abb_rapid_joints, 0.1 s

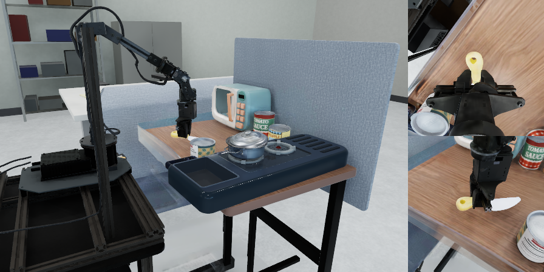R joints -10 -3 36 1 57 34, 238 -39 42, 1 0 -100, 70 71 0, 18. Camera -82 -849 331, 41 86 -32, 90 -43 0
MoveAbsJ [-9.8,-3.1,35.5,1.2,56.6,34.3], vmax, fine, tool0;
g_MoveTo 18.3;

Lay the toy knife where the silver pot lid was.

MoveAbsJ [-9.8,-3.4,35.3,1.2,56.8,34.3], vmax, fine, tool0;
g_MoveTo 0.0;
